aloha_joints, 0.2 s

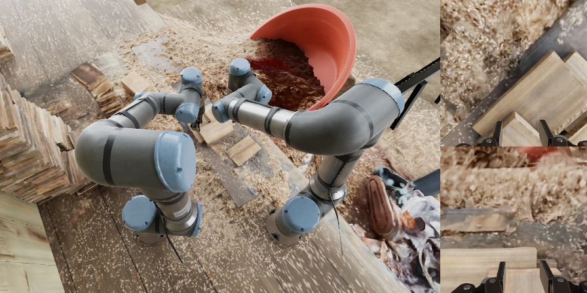R joints -52 -103 -112 -55 92 94, 483 -54 65, -2 3 -100, -83 -55 0, 41. L joints -94 -93 -122 -55 88 -83, 431 101 70, -1 -3 -100, 98 -20 0, 45. Camera -181 16 984, 48 -2 -88, 1 -100 2
[-1.634, -1.630, -2.135, -0.956, 1.538, -1.444, 0.51, -0.913, -1.793, -1.959, -0.962, 1.611, 1.636, 0.47]

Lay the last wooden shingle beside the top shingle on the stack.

[-1.671, -1.601, -2.141, -0.977, 1.528, -1.491, 0.89, -0.918, -1.740, -1.998, -0.974, 1.604, 1.616, 0.47]
